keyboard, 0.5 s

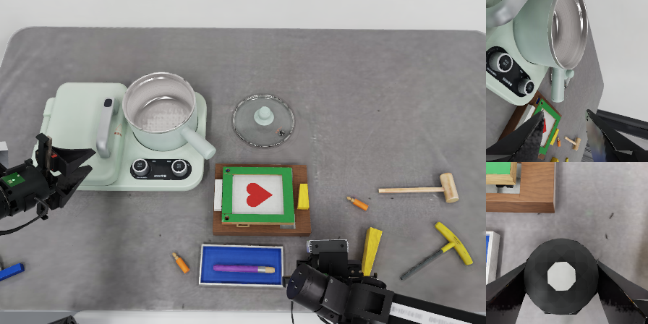R 178 797 159, 0 83 55, 100 0 1, 52. L -254 607 292, 56 50 67, 31 -87 38, 32. Camera 849, 2 90 44, 100 -3 0

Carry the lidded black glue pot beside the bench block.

R> d1 f1 z13
